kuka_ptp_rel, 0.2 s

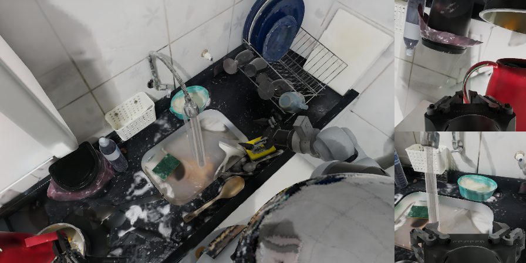R joints -122 73 72 135 20 -32 -38, 294 -343 167, 78 22 -59, 26 -97 -1, 102. L joints 112 -71 -41 -110 136 28 -22, 397 296 216, 96 -19 20, 24 93 -28, 12. Camera 85 62 985, 35 -30 -89, -66 -75 0

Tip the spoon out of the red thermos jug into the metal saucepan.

L: PTP_REL {A1 -0.60, A2 -1.21, A3 0.23, A4 0.99, A5 6.71, A6 2.24, A7 0.99}
L: GRIP(0.0)
